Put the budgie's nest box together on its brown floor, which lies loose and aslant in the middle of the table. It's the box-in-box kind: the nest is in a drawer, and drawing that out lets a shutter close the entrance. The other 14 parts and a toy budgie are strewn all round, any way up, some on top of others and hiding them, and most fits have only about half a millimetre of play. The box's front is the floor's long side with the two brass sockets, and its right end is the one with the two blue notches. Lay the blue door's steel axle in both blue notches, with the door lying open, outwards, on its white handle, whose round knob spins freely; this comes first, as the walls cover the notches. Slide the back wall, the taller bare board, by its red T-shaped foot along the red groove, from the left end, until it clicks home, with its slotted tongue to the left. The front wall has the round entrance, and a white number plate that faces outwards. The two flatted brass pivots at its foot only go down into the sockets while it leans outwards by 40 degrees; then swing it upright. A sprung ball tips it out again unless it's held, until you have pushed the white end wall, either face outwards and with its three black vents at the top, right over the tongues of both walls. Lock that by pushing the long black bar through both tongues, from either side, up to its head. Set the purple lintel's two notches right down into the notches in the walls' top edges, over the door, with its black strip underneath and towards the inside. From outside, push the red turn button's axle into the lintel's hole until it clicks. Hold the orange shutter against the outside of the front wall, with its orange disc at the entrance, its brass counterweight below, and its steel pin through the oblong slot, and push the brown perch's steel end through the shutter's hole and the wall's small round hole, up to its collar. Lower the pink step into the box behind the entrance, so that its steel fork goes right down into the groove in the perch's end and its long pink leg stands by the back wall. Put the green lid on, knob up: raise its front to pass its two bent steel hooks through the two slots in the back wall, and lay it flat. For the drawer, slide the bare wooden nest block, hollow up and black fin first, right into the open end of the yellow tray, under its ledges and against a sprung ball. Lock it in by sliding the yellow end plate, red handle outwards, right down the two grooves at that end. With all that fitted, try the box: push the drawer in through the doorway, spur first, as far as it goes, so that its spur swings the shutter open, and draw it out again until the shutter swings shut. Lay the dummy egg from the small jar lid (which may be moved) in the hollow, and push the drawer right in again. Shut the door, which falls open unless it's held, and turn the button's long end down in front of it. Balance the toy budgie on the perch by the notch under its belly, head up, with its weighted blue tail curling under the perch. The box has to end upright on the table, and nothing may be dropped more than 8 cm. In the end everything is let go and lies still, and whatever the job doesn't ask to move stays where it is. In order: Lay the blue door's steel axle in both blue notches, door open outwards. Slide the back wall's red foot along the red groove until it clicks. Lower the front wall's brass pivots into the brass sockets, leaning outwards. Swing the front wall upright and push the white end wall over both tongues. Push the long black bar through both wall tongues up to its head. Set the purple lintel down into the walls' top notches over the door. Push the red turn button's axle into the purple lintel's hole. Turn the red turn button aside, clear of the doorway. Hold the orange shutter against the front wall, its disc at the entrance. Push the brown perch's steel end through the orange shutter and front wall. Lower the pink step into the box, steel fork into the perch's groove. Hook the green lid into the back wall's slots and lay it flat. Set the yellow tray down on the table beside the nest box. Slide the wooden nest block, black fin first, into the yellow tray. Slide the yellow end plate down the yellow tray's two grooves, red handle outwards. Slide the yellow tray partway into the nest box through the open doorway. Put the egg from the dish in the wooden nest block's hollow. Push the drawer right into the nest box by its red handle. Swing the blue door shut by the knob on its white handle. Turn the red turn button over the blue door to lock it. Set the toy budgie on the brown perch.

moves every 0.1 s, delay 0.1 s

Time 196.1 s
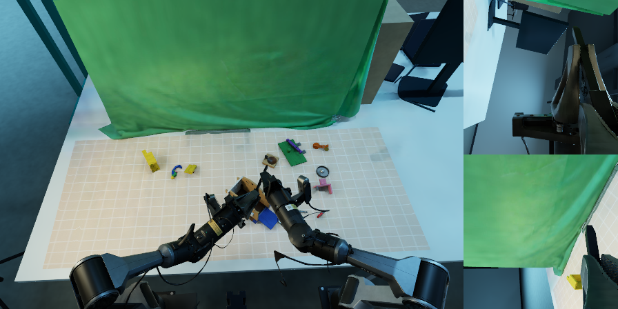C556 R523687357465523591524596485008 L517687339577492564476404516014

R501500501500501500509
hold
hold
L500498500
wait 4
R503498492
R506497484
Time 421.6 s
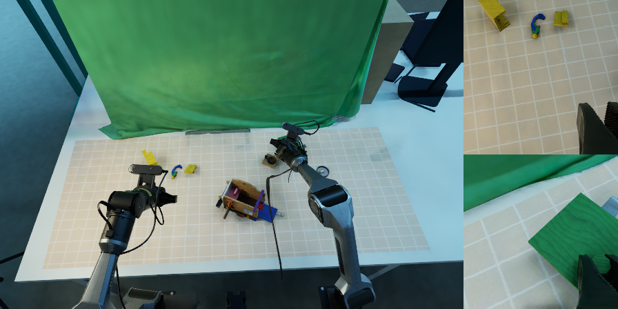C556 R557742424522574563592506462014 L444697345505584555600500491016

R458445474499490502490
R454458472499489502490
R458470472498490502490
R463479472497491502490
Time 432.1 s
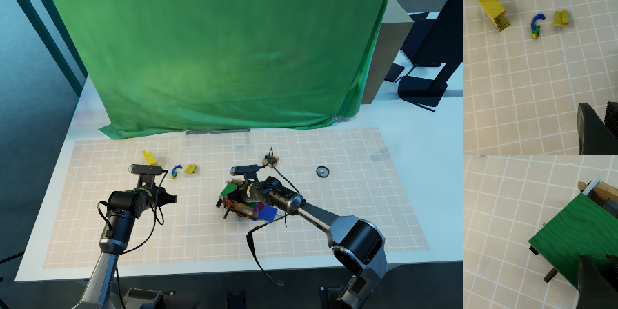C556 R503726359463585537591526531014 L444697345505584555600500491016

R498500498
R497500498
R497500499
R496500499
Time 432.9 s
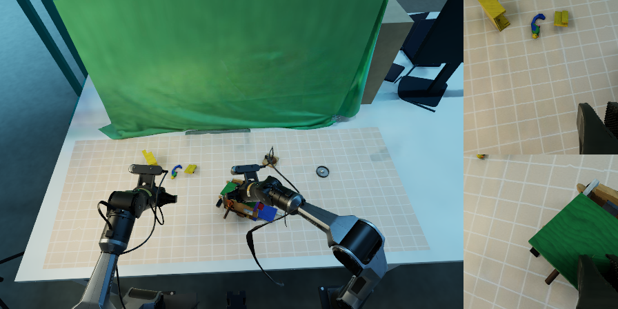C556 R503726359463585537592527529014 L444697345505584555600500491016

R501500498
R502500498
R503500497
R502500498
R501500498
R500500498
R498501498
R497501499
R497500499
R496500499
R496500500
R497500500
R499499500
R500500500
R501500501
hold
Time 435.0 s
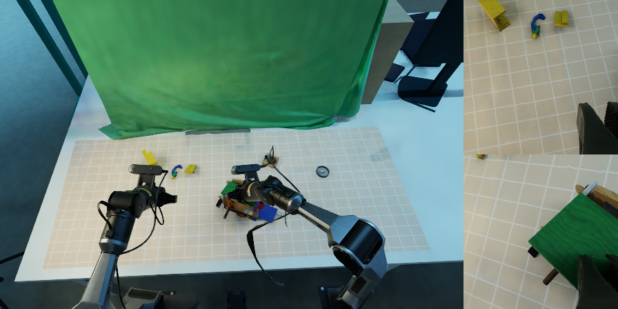C556 R503726359463585537592527530014 L444697345505584555600500491016

R501501503
R501501502
hold
hold
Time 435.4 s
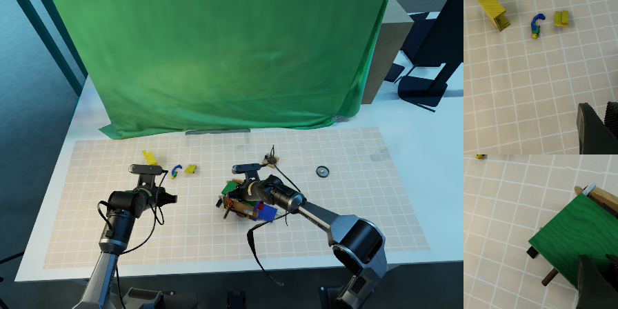C556 R504726360463585537591527530014 L444697345505584555600500491016

hold
R499502500501500498490
R498503500502500497490
R498504499505500496490
R499505498508500496490
R499507498511500495490
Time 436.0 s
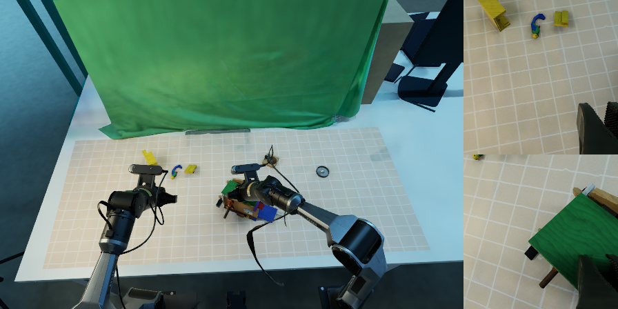C556 R504727360465585540592524531014 L444697345505584555600500491016

R499508498512500494490
R499508498512500494490
R499508497512500495490
R499508498511500495490
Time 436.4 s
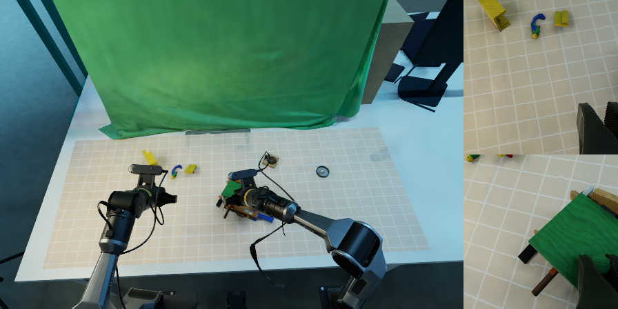C556 R503729360470581551593514534014 L444697345505584555600500491016

R499507498511500495490
R499507498510500495490
R499507498510500495490
R500506499508500496490
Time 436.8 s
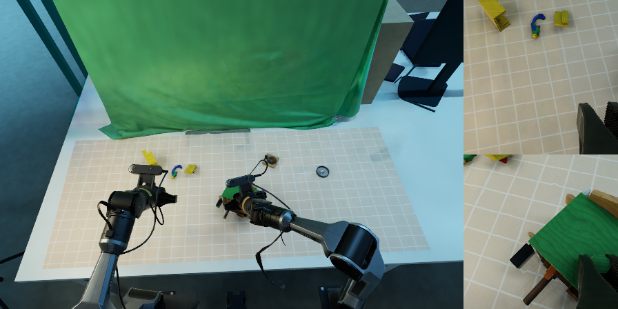C556 R504731360474575560594505534014 L444697345505584555600500491016

R501505499507500496490
R501505499506500496490
R501504499505500497490
R501503499504500497490
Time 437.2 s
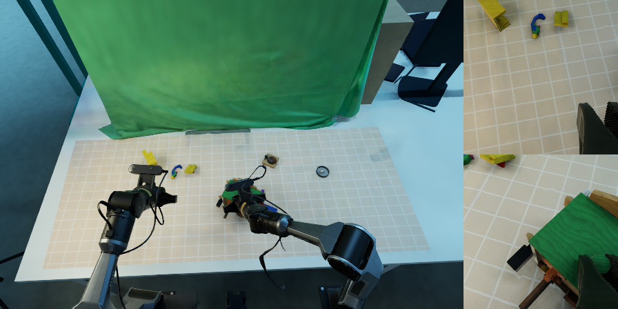C556 R503732360476571566594500535014 L444697345505584555600500491016

R500503499
R500502499
R500502498
R500502498
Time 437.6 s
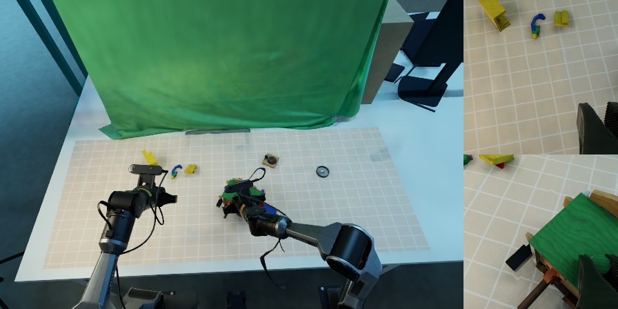C556 R503732360476570567594499534014 L444697345505584555600500491016

R501502499
hold
hold
hold
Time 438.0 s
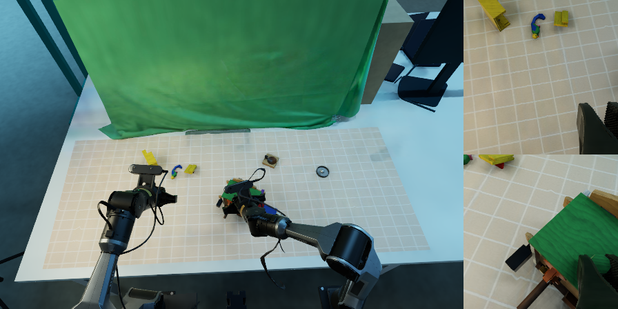C556 R503733360477570568594498535014 L444697345505584555600500491016

hold
R501501499499500500514
R501501499499500500511
R500501499500500500508
hold
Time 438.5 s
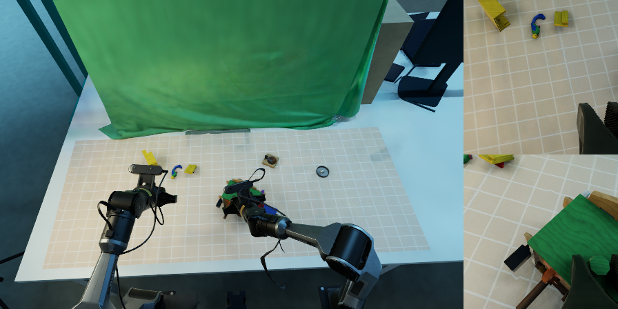C556 R503733360477570568594497535025 L444697345505584555600500491016

hold
hold
hold
hold
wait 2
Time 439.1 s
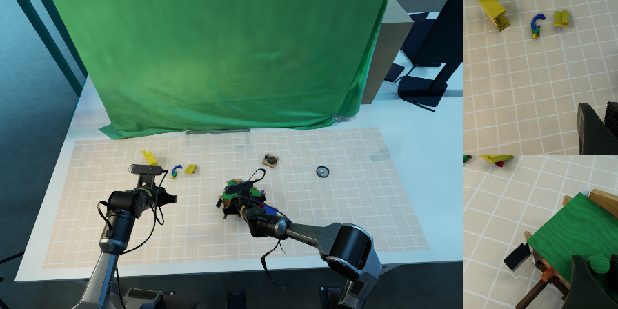C556 R504733360477570568594498535025 L444697345505584555600500491016

R502494494 L507503509502501497500
R505488488 L515505518504503495500
R506483485 L522509528506503492500
R507480485 L527512533507504489500
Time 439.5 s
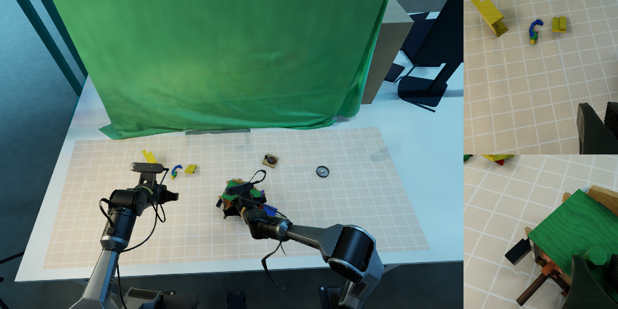C556 R504732358477570568594497535025 L445697349507582557600498490016

R506482487501500501500 L527512531506504489500
R512481492501501500500 L525512533507502489500
R518480497501503499500 L523513535508500489500
R522479501500504499500 L522514537509499489500
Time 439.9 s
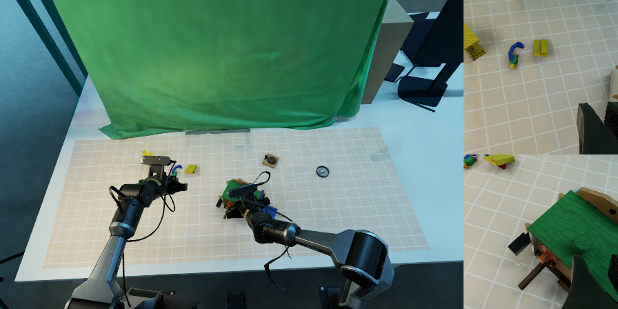C556 R507726354477569569594497534025 L452701360518576563598488487016

R529479504499505498500 L517515537509496489500
R536479507499506497500 L512516537509494490500
R539479508498507497500 L508516535509493491500
R541481507497507497500 L501518534509491493500
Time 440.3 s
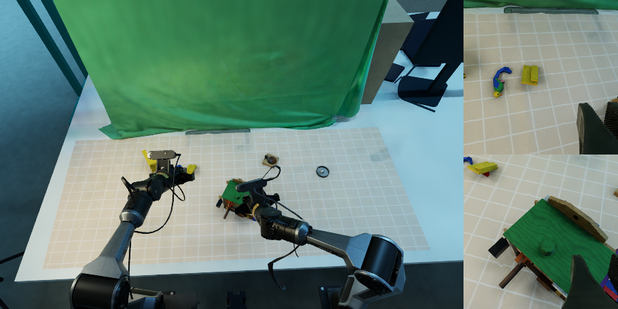C556 R515719356482570570596495529025 L457707372522567571597479490016

R542482506496506497500 L496519532508489495500
R542482505496506497500 L492520531508488496500
R542482503496505497500 L487523528507487497500
R542481502496505498500 L482525525506485498500
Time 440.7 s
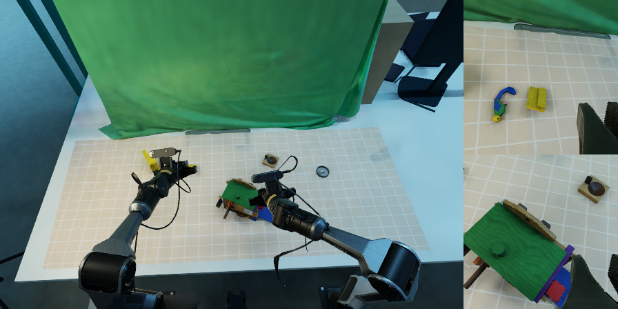C556 R527715358490573568597492522025 L455713382518561578597475497016

R541481501495505499500 L479525523506485500500
R540481498495504499500 L474526519505484502500
R539481496495502500500 L470527516504483504500
R535482495495501501500 L470526512503484505500
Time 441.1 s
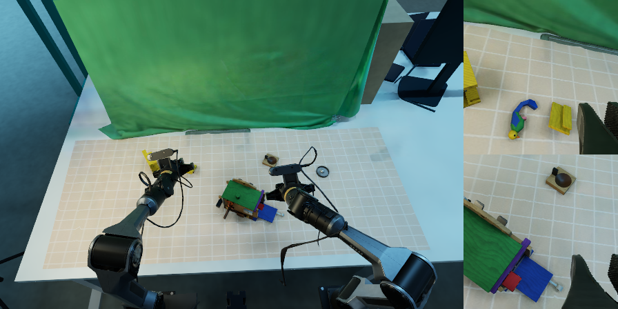C556 R543710358498577563598490516025 L448722391503555584596475513016

R532481493496500502500 L467527508502484506500
R530480491496500502500 L465527505502484507500
R527481491497499503500 L467525503501485507500
R525480489498498503500 L465526501500485508500
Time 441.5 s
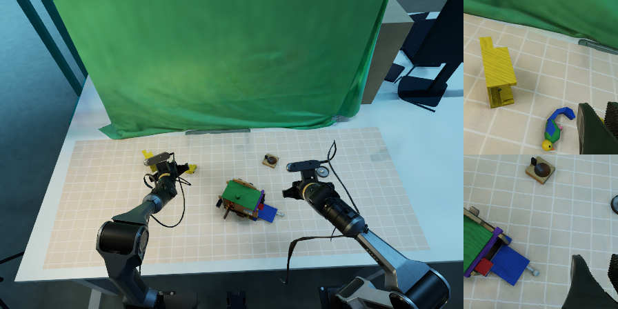C556 R555705356499581558598491515025 L438731394485553584594481529016

R522480488499497504500 L464525499500485509500
R519481489499496504500 L466523497500486509500
R515482490500496504500 L469520496499488508500
R511483492501496503500 L473516496499490507500
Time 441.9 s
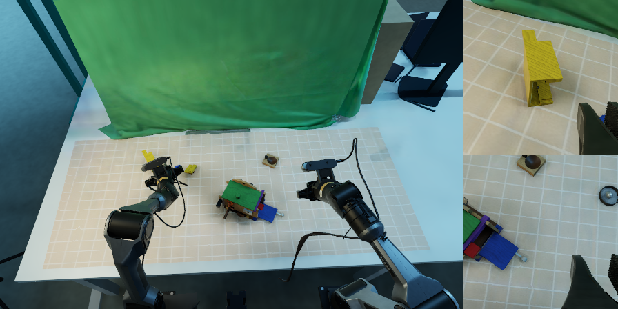C556 R563701352496584555598494517025 L429739394469551580590489542016

R508484493502496503500 L476514497499492506500
R506485495503497503500 L480511498500493505500
R503487497503498503500 L485506498500495503500
R502488498503498502500 L488504500500496502500
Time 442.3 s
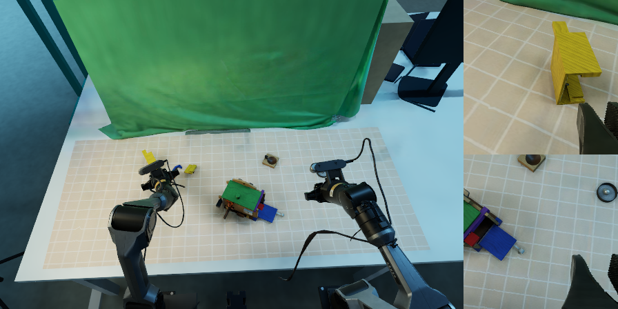C556 R566699350493584554598496520025 L423744393460550577587495549016

R502488498503498502500 L490503501500496502500
R502488498503498502500 L490504502501497502500
R502488498503498502500 L490504502501497502500
R502488499503498502500 L489503502501497502500
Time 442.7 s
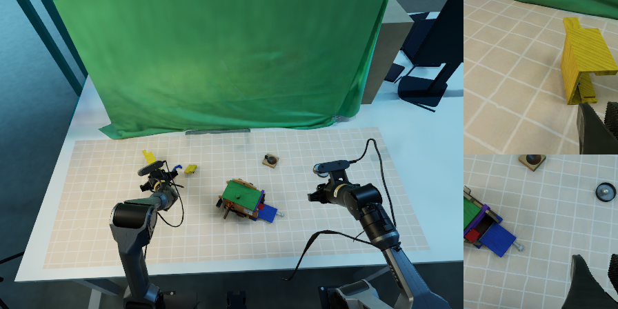C556 R568697348491584554598497521025 L420746393457550575586497551016

R502488499503498502500 L491501503
R500490500503498502500 L494499503
R499491501503499502500 L496498502
R499492502503499502500 L497497502
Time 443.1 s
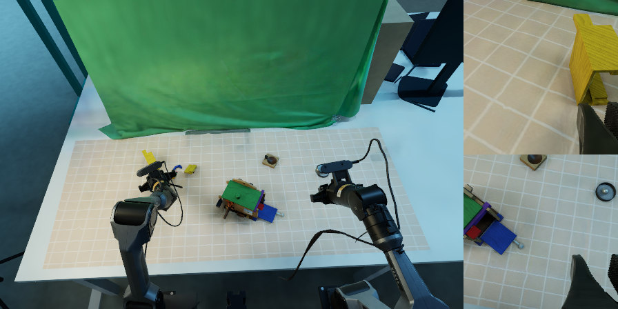C556 R568696347490584554597497523025 L418748393455550574585499553016

R499492502503500501500 L497497501
R499492502503499501500 L498497501
R498492502503500502500 L498497501
R499493502503500501500 L498497501
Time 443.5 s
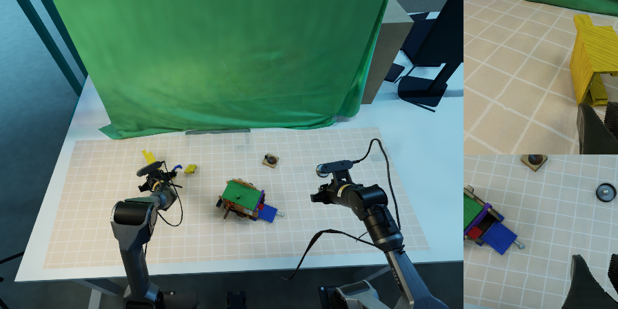C556 R568695347489583554597498523025 L418748393455550574585499553016

R499496502 L499498501
R500497502
R500498502
R499498502
R500499502
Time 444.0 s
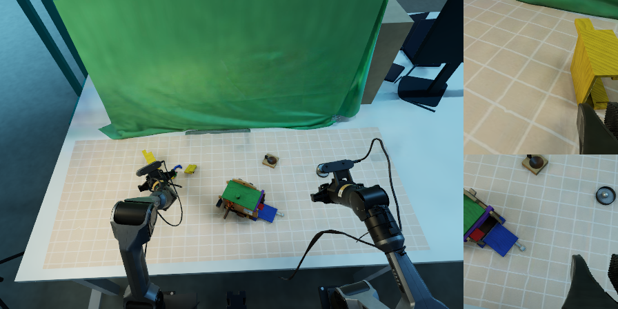C556 R568694348489583555597498523025 L417747394454549574585499553016

hold
hold
hold
hold
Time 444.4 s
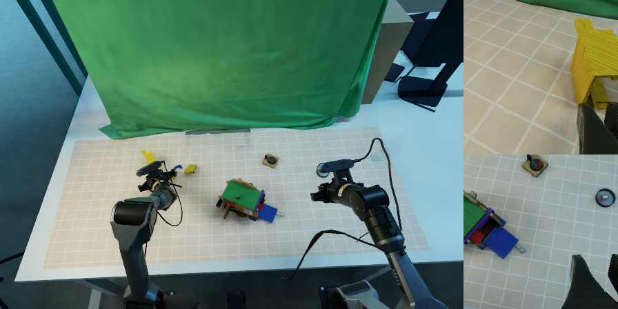C556 R568694348488582556597498523025 L417747394454549574585499553016

L496504505
L493507511
L491510514
L491511514
L495510510
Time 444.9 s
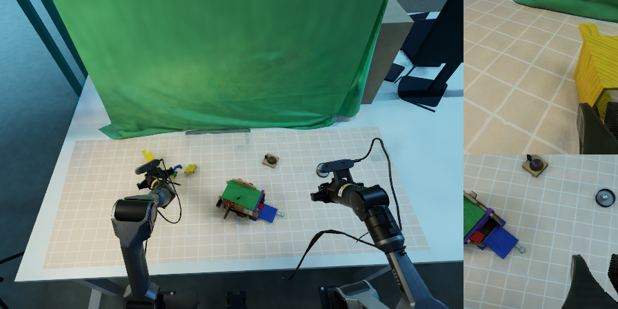C556 R568694348488582556597498523025 L415748397453548575584498554016

L497509508
L498509507
L497509506
L497508506
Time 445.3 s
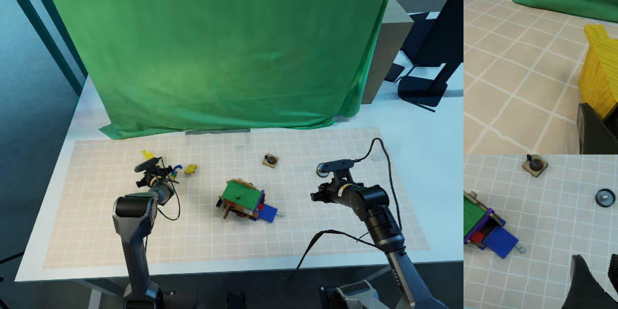C556 R568694348488582556597498523025 L413750400453547575584499554016

L497508506
L498508506
L498507504
L500506502
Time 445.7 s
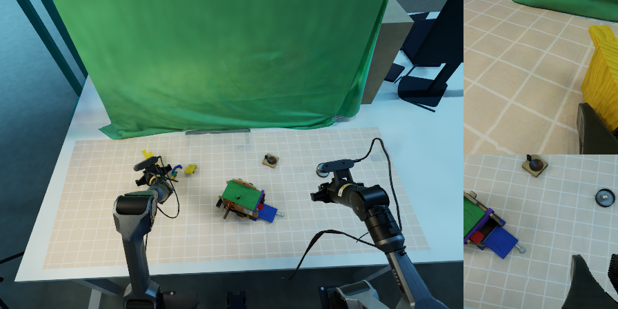C556 R568694348489582556597498523025 L411752402453547575584499554016

L501505500
L501504500
L501504500
L501504499
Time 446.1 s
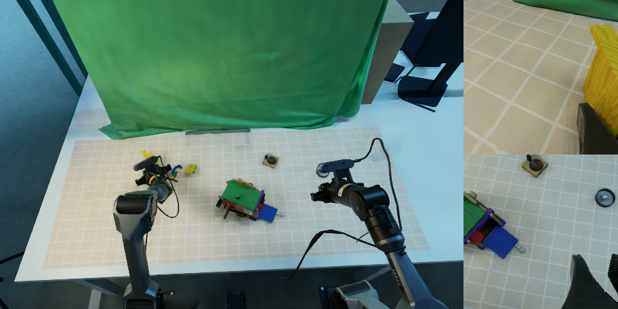C556 R568694348489582556597498523025 L411752403453548575584499554016

L501503499
L501502499
hold
hold
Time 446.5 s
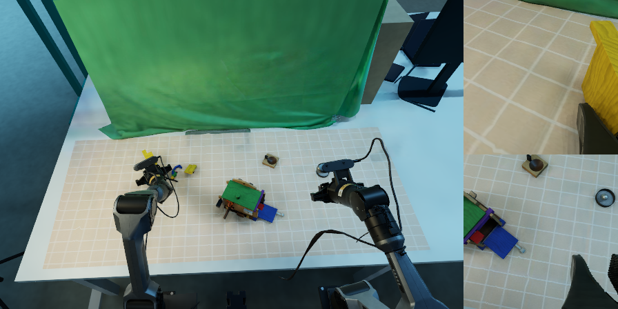C556 R568694348489582556597498523025 L412753403454549574585498553016

hold
L500501500499500500484
L500501500499500500484
hold
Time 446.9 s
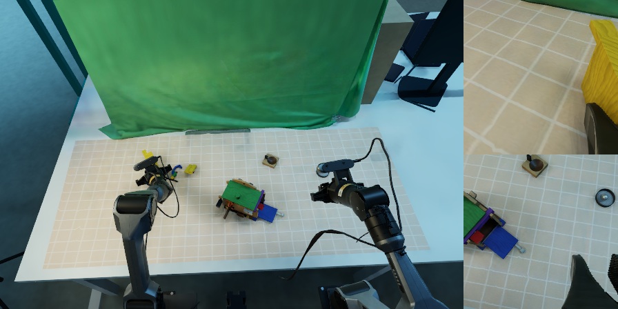C556 R568694348489582556597498523025 L412753403454549574585498553003

hold
hold
hold
hold
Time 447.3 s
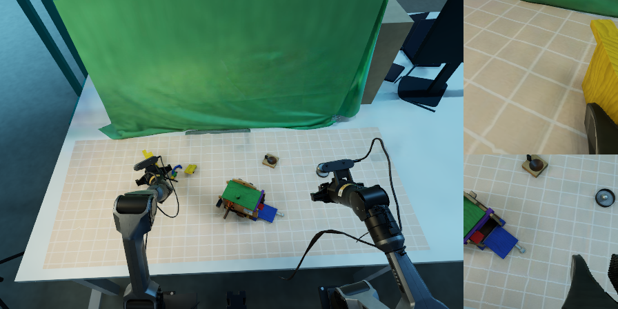C556 R568694348489582556597498523025 L412753403454549574585499553003

hold
hold
hold
R489496503500499504540 L500491500
R478492506500499509540 L500482500
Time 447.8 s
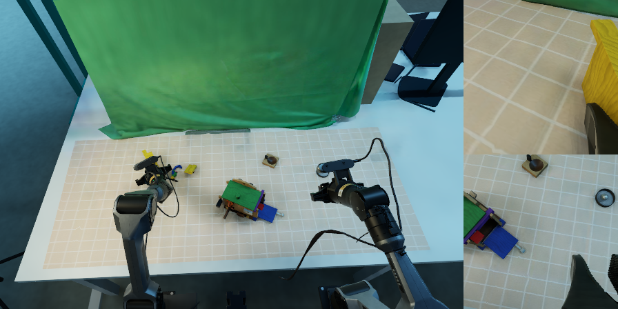C556 R568694348488582556597498523032 L412753403454549574585499553003

R466488509500499513540 L503475500501500499497
R458485511500499516522 L504470501503500500498
R459485510500499515509 L505470502504500500498
R457486508499499515500 L515470502505502499497
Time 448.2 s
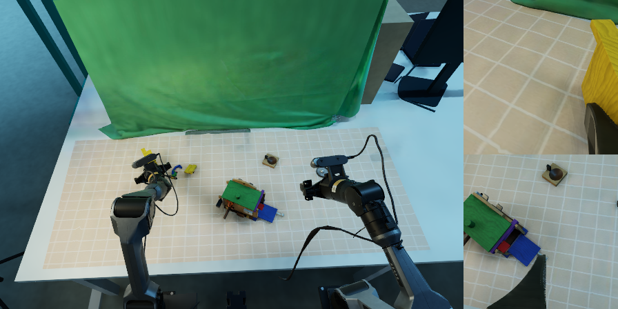C556 R559691350478580555597511523080 L412748402454550573585498553003

R456486507498499516500 L524469501506503498497
R454486506497499517500 L531468500507504497497
R466489504498500512500 L524476499506503498497
R465490503497499512500 L526479495505504497497
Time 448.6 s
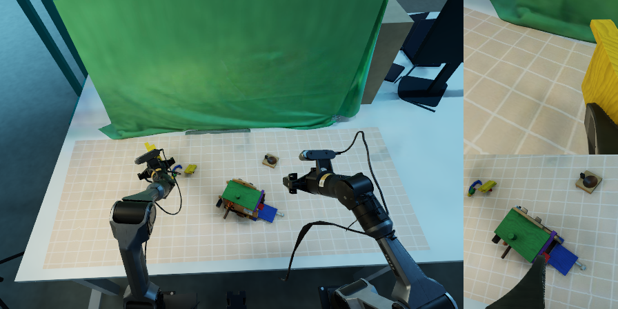C556 R546687352465577553593527523080 L419740404458547577586493551003

R461489502496499512500 L530479493506504497497
R454488502495499514500 L536474492507504496497
R465490501497499511500 L527479494506503497497
R465492501496499511500 L526478492507503496497
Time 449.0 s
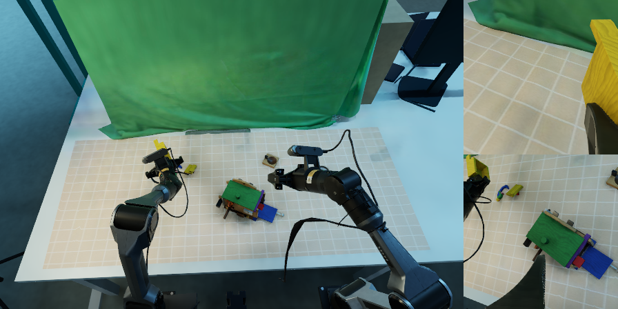C556 R534684352455575549589540521080 L429735403464545582589488545003

R462493500495498511500 L529478490507503495497
R455493499494498513500 L536475488508504494498
R466494499496499510500 L527479491507503496497
R471497499497499508500 L525480489506503496497
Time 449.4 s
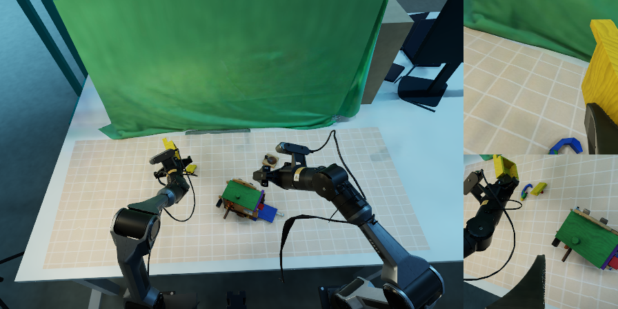C556 R523683352446572544584551519080 L440730401471542586590481540003

R472498500497499507500 L527479487507503495498
R468499500496499507500 L534476484507504494497
R475499500497499506500 L526480488506503495498
R480501501498499504500 L525481486506503495497
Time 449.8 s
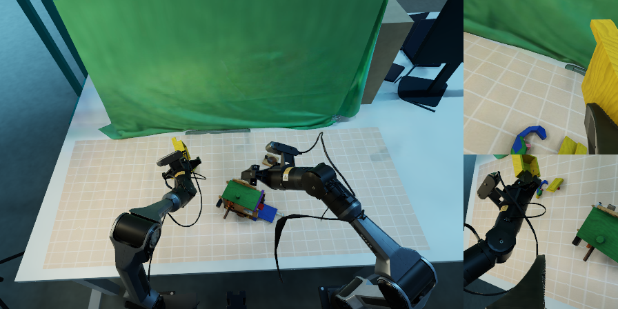C556 R514683351441570541580557517080 L450725397477539589590474534003

R483503501499499503500 L526481483507503494497
R482504502 L532478479507505492497
R486503501 L523481485506503494497
R491501501 L523481483506504494498
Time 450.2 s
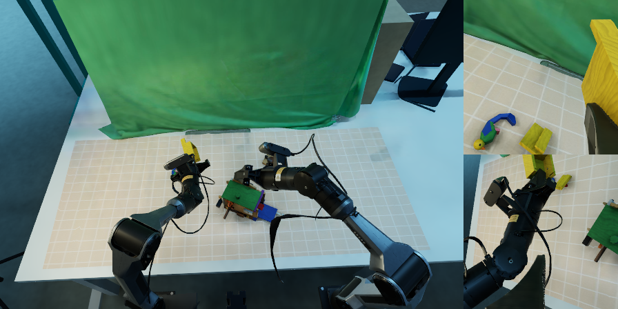C556 R510685352439569540578560516080 L460720393485536592590467528003

R495498500 L525481480506504493497
R496498500 L530479476507505491497
R496498500 L522482482506504494497
R496498500 L521482481506504493498
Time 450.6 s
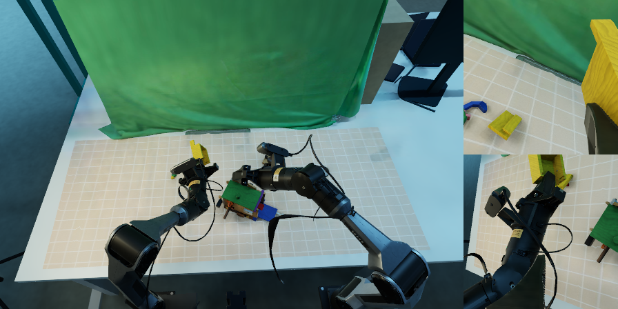C556 R509685352439569540578560516080 L469716387493533594589459521003

R497498500 L523481477506505492497
R498499500 L529479473506506491497
L521482479505505493498
L519483478505505493498
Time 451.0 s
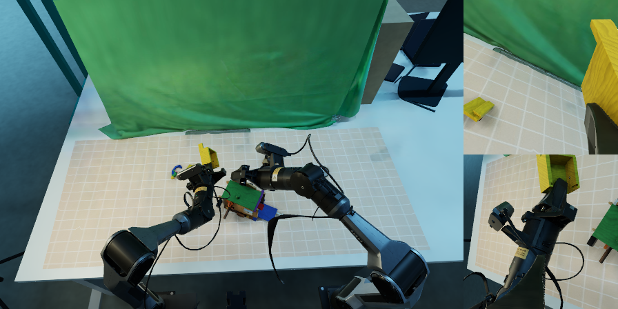C556 R508685352439568539578561516080 L477712382500530595586452515003

L520483474505505491498
L525480469505507489497
L518483477505505492498
L516484476504505491497
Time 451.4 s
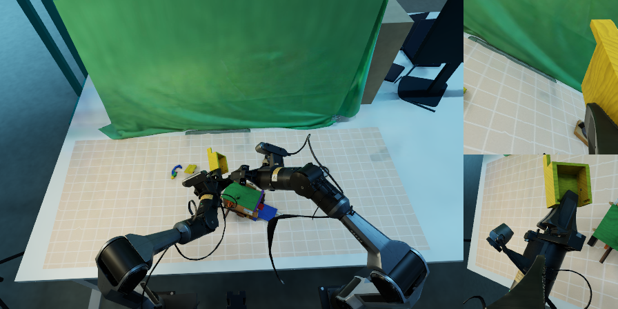C556 R508685352439568539578561516080 L485708374509526596583444507003

L517483472504506490497
L521481467505508489497
L514484476504505491497
L511486478504505492498
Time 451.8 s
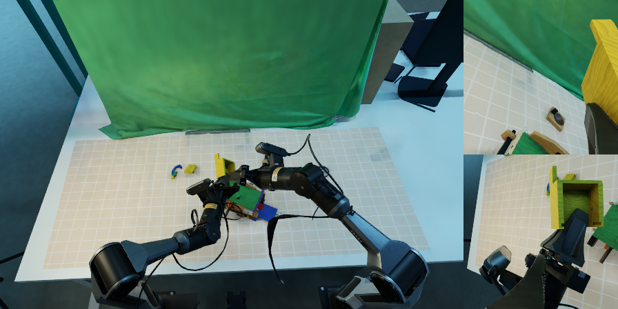C556 R508685352439568539578561516080 L493704365520522596576435499003

L510486479504505493497
L510486478504505493497
L509487481504505493498
L505489485503504495497
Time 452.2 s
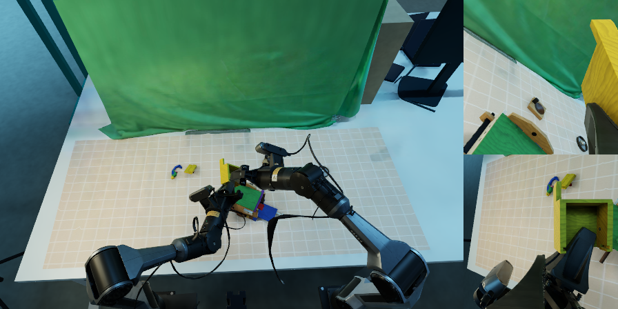C556 R508685352439568539578561516080 L498702359527519595570429494003

L503490488503503496498
L503490489503503497497
L503491490503502497498
L502491490503502496497
